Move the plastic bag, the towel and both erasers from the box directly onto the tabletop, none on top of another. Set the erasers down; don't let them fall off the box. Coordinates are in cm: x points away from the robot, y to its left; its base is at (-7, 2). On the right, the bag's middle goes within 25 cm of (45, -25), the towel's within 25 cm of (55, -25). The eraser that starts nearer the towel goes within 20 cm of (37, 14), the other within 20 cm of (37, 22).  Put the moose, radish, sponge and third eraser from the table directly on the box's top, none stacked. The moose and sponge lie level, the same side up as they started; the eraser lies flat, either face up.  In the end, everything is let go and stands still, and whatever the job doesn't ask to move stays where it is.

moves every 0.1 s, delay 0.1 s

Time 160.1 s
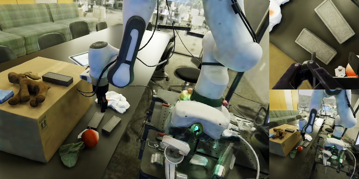C531 R477632414503599513544510411061e533472395

R493503467504493505500
R492505466504492506500
R489506462504491507500
R491505470503494506500
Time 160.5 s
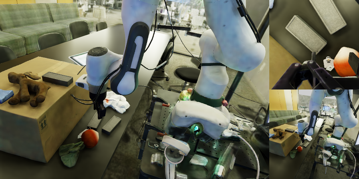C531 R475634402498599516551515415061e533474386

R490506468503494506500
R487507467503493506500
R486506471503493506500
R486508467503493506500
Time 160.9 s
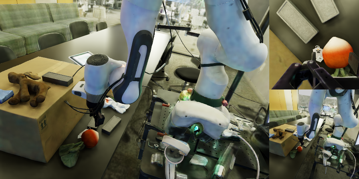C531 R473636392493598517557518420061e533476377

R486508468503493506500
R488506476503495506500
R489506478502495506500
R489505481502496506500
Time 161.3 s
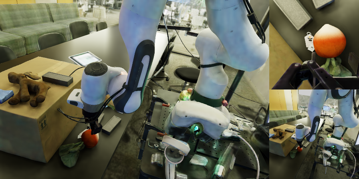C531 R470638382489598519562522425061e533480369

R490504484501497505500
R491504485501497505500
R492503486501497504500
R493502488501498504500
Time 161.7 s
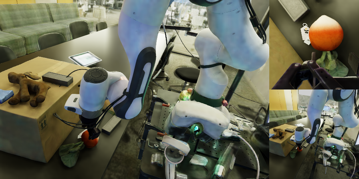C531 R469640377486597520565524428061e533482364

R494501490501498504500
R494501490500499504500
R494501490500499504500
R494501490500499504500
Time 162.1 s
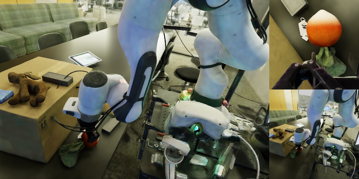C531 R468641374484597520566525430061e534484362

R494501492500499504500
R495500494500500503500
R496499496500500503500
R497498498500500503500
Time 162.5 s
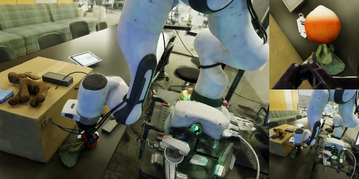C531 R467642372484597520567526431061e534485360

R498498498500501503500
R498498498500501503500
R499498498
hold
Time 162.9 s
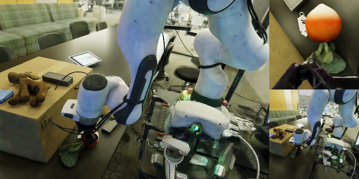C531 R466641372482596521566527430061e534485360

hold
hold
R502500501
R502500501
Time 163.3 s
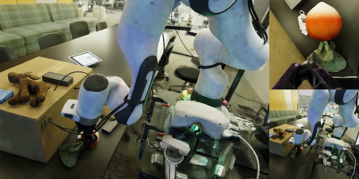C531 R466641372481596521566528430061e534485359

hold
hold
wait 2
R496509503499500500510
R493518507499500500510
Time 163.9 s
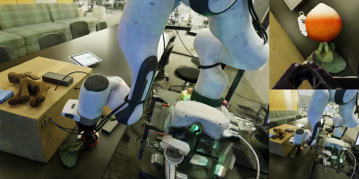C531 R466641372481596521566528430061e534486359

R491531509500501500508
R489539508
R489535504
R489534501
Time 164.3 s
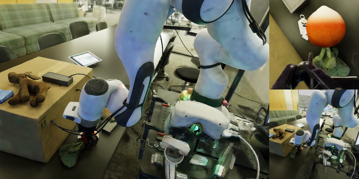C531 R466647375481596522566529430071e531490358

R489531500
R489526499
R490524500498502500500
R490521499497502500500
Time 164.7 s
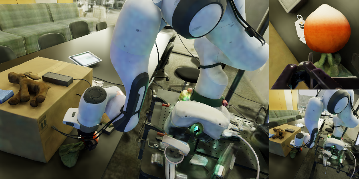C531 R465654376481596522566529431071e528497357

R491519499497502500500
R492517498497502500500
R493516499
R494516498
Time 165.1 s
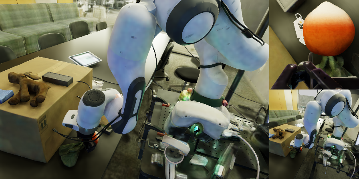C531 R463658377481596522566529430071e526501358

R494516498
R494515498
R495512498
R495510497
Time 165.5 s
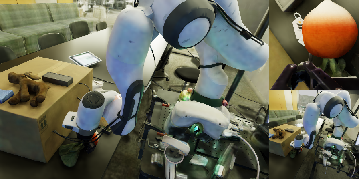C531 R463661378481596522566529431071e525503358

R496508497
R496507496
R496506496
R496506496
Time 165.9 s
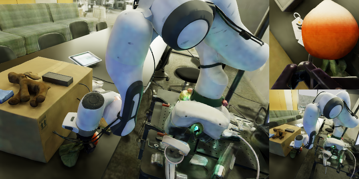C531 R463661378481596522566529430071e525504358

R497506498
R497504500
R498502501
hold
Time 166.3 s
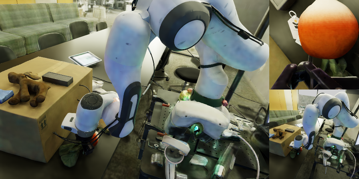C531 R462663377481596520564528428071e524505359

hold
hold
hold
hold
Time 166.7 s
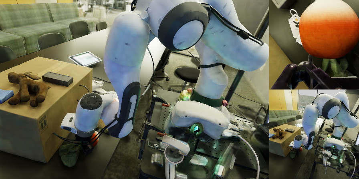C531 R461663377481596520565527429071e523505360

hold
hold
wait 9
R501499500501500500460
R501499500501500500460
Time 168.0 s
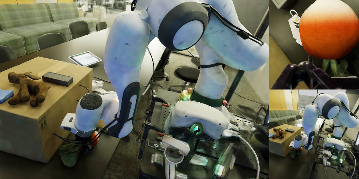C531 R461663377481596520565527429069e523505359

R501499499501500500460
R500498499500500500460
R500498500500500500460
R500499501500500500460
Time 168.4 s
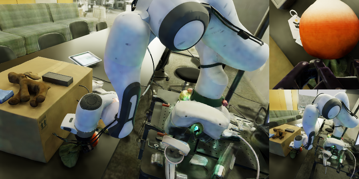C531 R462663377481596520565527429040e523505359

R500499501500500500461
R500499501500500500462
R500499501500500500463
R500499501500500500463
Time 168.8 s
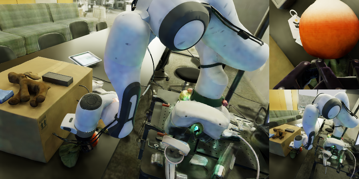C531 R461663377481596520565527429037e524505359

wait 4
R503487500
R505475499
R513455498
R521439497500500500490
R530428498
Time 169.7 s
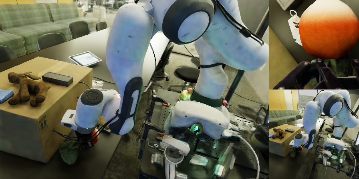C531 R462657377481596520564528429037e526499360

R536422499500501499490
R536420502
R534419505
R527418509499501499490
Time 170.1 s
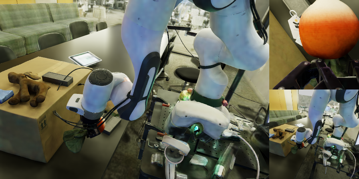C531 R469636378481596522563529428037e537481361

R522418513
R512418517
R505419520498500499490
R495422524
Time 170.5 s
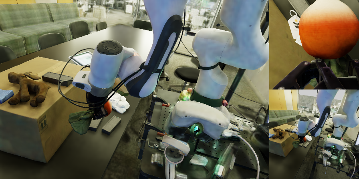C531 R474613383482596523562529427037e552463370

R487425527498500500490
R476430531
R467434534498500502490
R455440538
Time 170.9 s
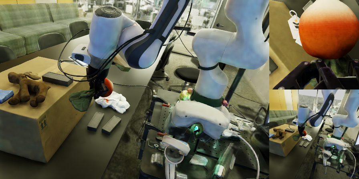C531 R472594392485596522561527426037e564453386

R447445543500500503490
R446456541
R447466537502501502490
R449473534503501501490
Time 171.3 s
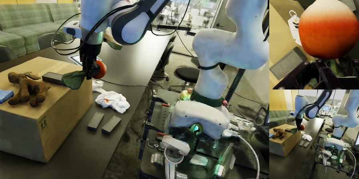C531 R461579403484597519561525424037e567451393

R458483525504500501490
R455487525504500501490
R452490525504500501490
R447489530504500501490
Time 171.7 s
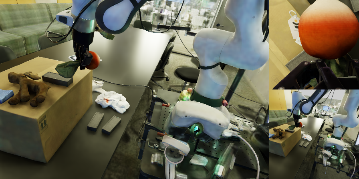C531 R453574411484597518560524424037e564452392

R454491525504500501490
R453494526504500501490
R450497526504500501490
R446497530503500501490
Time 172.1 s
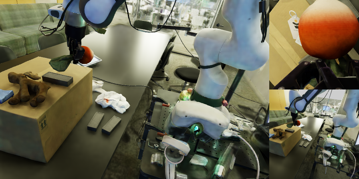C531 R443571418484597519560525424037e557455388

R453499525503500501490
R451502526503500501490
R449505526503500501490
R444507528503500501490
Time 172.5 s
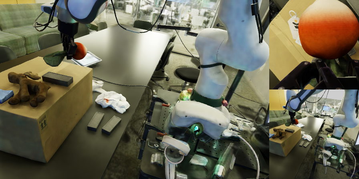C531 R434571425484597519559525423037e549460387

R452507523503500500490
R451513524503500500490
R450517523
R446520526
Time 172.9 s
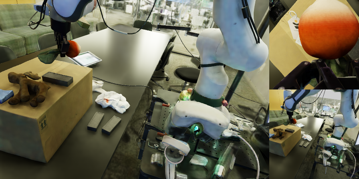C531 R425572431484597520558526423037e541466387

R455517521
R455523521502500501490
R454528520
R458527516
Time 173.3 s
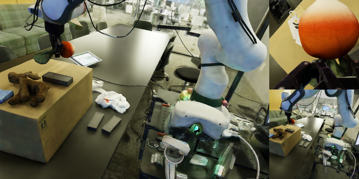C531 R416576437484596521558526423037e532474388

R461532516
R464535514501500501490
R470529510
R473529508
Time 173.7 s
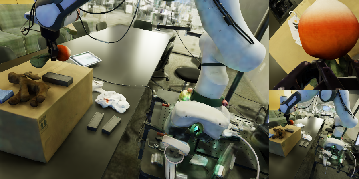C531 R410583441485596522558527423037e526482390

R477528506
R479525505
R481524504
R482522504
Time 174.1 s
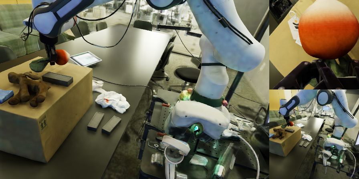C531 R407590442486597522558526423037e522487391

R482520504
R482518504500500503490
R482517504500500503490
R482517504501500504490
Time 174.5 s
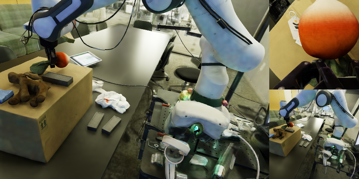C531 R407593442487597522558525422037e521489391

R483518504501500504490
R483517503501500504490
R483514503500500504490
R483511503500500504490
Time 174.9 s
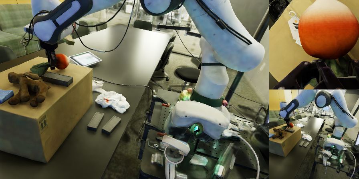C531 R407596442487597522558526423037e520491391

R483509503500500504490
R483508504500500504490
R484509503500500504490
R486508503500500503490
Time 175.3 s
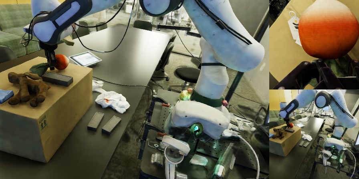C531 R406596442486597522558526423037e520491392

R490507503
R493505501
R496505500
R499504499
